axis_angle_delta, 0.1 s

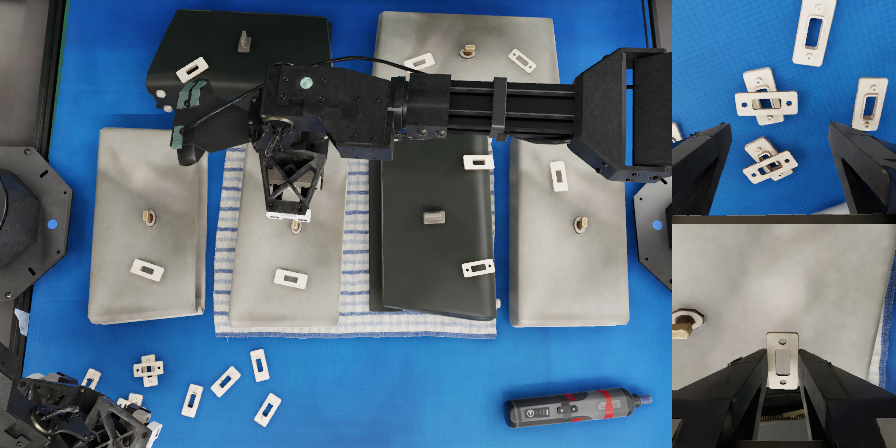R 52 59 98, 0 -2 -100, 100 -10 0, 14. L -233 283 44, 2 1 -100, 35 94 1, 52. Camera -159 12 778, 21 1 -98, 1 -100 -1

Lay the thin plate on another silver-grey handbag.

right position: 0.2 0.1 -2.0; rotation: -0.94 0.15 0.32 0.3; gripper: 0.0
left position: -0.3 -0.4 -1.7; rotation: 0.00 -0.22 0.98 1.7; gripper: 5.2
